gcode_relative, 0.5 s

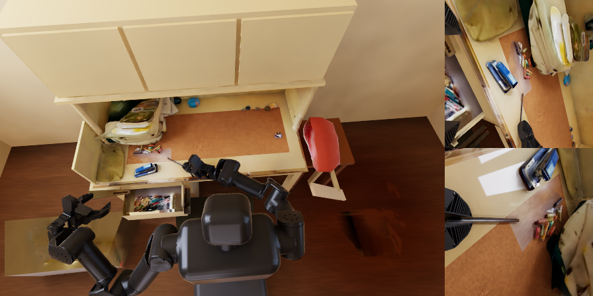R 477 203 16, 44 71 -54, 85 -53 0, 6. L 262 550 214, 71 -39 -58, -48 -88 1, 94. Camera -100 8 1306, 46 -2 -89, -8 -100 -2

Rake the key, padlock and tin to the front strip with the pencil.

T1 G91 G1 X34.8 Y-45.0 Z26.4 A-0.1 B-0.2 C-4.7 S0.0
